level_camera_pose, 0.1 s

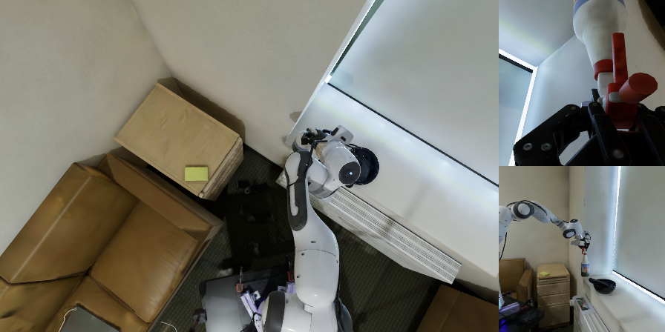R 258 1021 304, -11 80 59, -98 0 -17, 26. Camera 1373, 1 99 16, 100 -1 0
R564755326489580559402500483026

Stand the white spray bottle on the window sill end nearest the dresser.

R576756334494582557400500490000
